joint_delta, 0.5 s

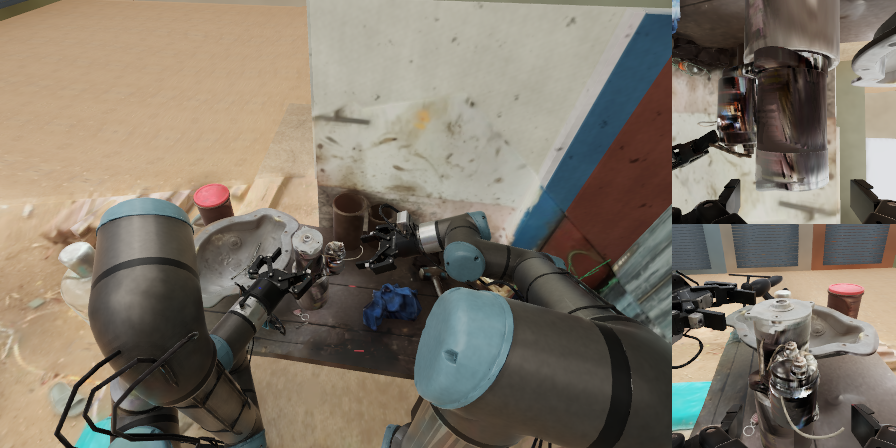R joints 75 -86 119 -108 -30 74, 495 -63 235, 9 87 -48, 99 -12 -2, 88. L joints 26 -69 156 -261 -49 -4, 446 98 268, 92 -39 -7, 39 92 -1, 88. Camera -84 -32 925, 70 4 -71, 6 -100 1

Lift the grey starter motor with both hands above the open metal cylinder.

R492494493522497486500 L488496510495512498500
